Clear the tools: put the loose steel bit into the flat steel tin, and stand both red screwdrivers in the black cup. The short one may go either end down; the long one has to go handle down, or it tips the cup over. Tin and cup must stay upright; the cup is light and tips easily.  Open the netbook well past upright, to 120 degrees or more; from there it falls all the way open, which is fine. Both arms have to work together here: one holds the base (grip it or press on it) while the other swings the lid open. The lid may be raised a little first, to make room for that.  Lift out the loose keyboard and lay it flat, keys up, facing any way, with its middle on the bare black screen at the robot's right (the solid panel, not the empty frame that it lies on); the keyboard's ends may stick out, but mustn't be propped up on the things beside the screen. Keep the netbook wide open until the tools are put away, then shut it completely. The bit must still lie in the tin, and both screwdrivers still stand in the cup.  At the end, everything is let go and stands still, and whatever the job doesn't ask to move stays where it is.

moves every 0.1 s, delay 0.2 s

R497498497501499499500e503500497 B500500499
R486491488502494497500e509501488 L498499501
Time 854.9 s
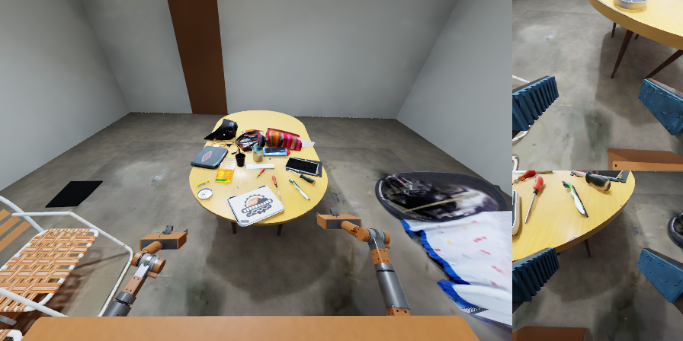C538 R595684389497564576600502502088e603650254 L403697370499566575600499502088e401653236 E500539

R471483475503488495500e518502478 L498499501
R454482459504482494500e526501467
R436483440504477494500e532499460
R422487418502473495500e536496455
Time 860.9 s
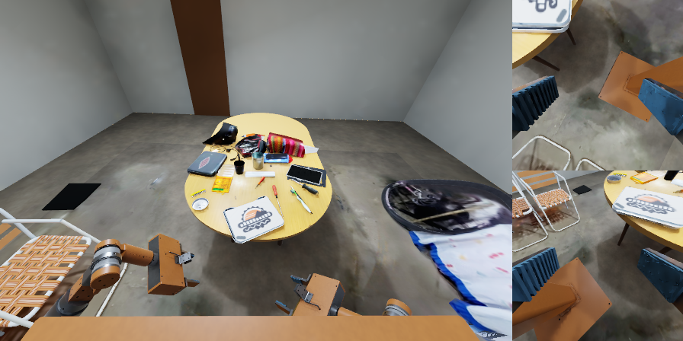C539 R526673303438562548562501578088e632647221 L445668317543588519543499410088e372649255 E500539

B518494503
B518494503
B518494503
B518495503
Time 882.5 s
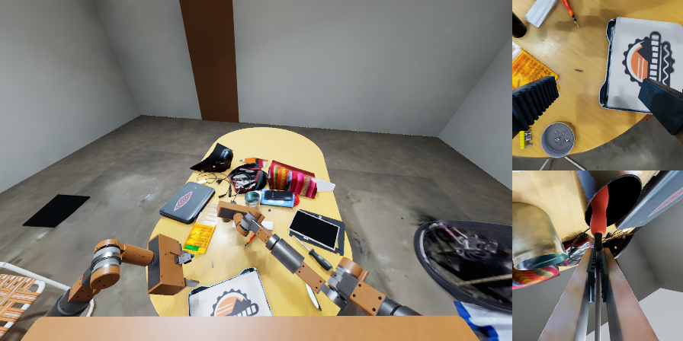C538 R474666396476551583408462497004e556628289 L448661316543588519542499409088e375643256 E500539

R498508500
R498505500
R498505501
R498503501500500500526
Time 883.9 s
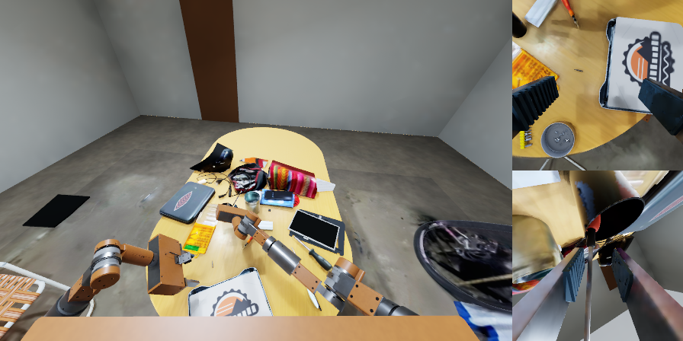C538 R472670395476550583408462496030e555628288 L448661316543588519542499409088e375643256 E500539

R501498494
R501499495
R501499495
R501499496
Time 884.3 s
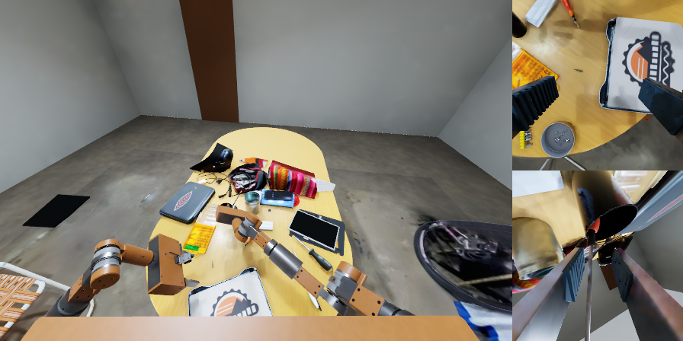C538 R473669393476550583408462496030e556630287 L448661316543588519542499409088e375643256 E500539

R501499496
R501499497
R501499497
R501499497
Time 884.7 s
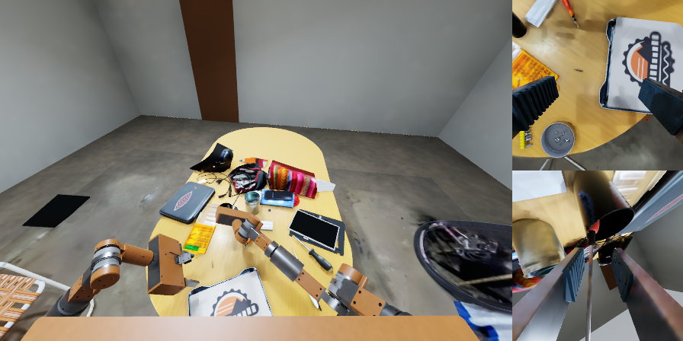C538 R473668391476550583408462497030e557631286 L448661316543588519542499409088e375643256 E500539

R501499496
R501499496
R501499497
R501499497
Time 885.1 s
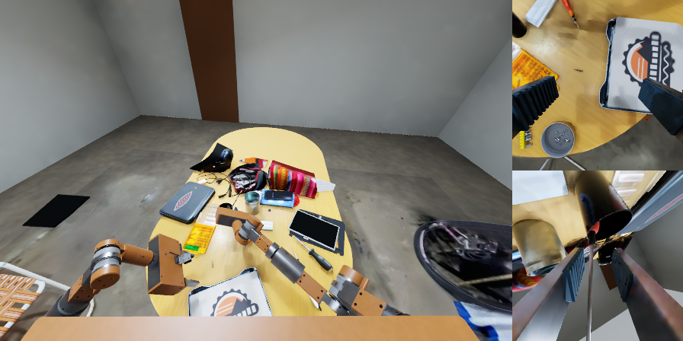C538 R474668390476550583408462496030e557632285 L448661316543588519542499409088e375643256 E500539

R500499496
R500499497
R501500498
R501500499
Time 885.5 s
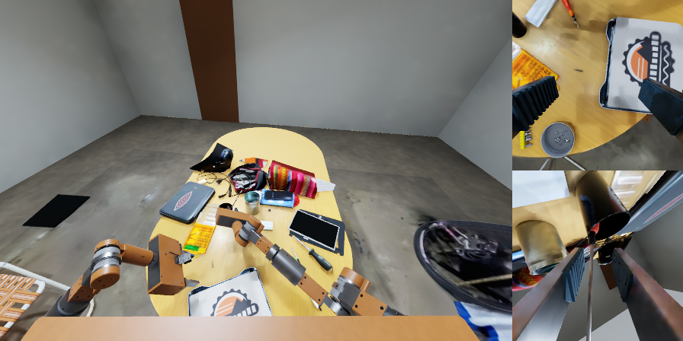C538 R474667389476550583408462496030e558632284 L448661316543588519542499409088e375643256 E500539

hold
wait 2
R502502498499501501500e501501499
R507506494495503505500e506504497
R514511488490506510500e512508495
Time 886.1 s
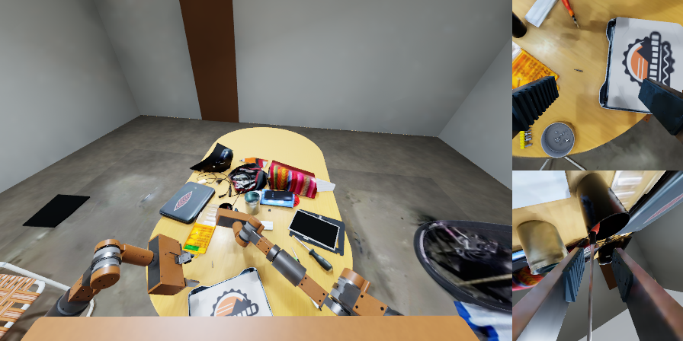C538 R474667388476551583408462497030e559633283 L448661316543588519542499409088e375643256 E500539

R521514483485508514500e518511493
R524516476482509516500e523513490
R525515470480510518500e526514488
R525512464478509520500e530515485
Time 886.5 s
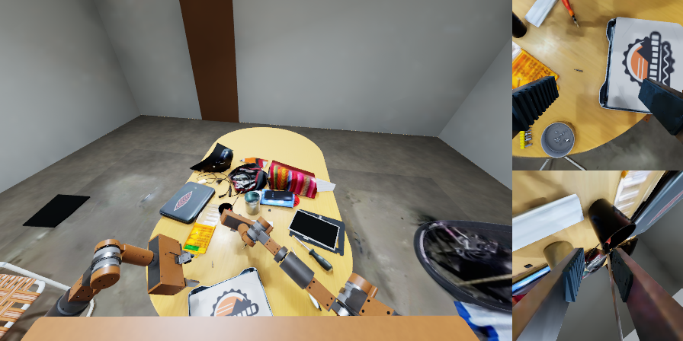C538 R481673380473562574417446516030e565637280 L448661316543588519542499409088e375643256 E500539

R525507460478508520500e532515483
R524501457479507518500e532514482
R522496455480505517500e531512482
R519492456482503515500e529510482
